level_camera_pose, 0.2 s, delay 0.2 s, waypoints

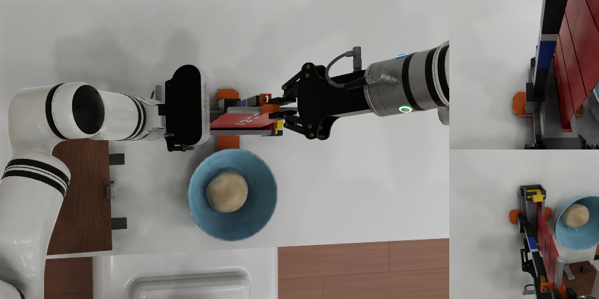R 206 595 47, -50 86 -9, 2 -10 -100, 11. L 126 810 37, 54 84 1, 1 0 -100, 44. Camera 854, 22 98 -1, 98 -22 0
R551649262450586491502490400011 L532702259554584501501500400044

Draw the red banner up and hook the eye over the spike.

R551652262450586491502491400000 L532702259555584501502500400000
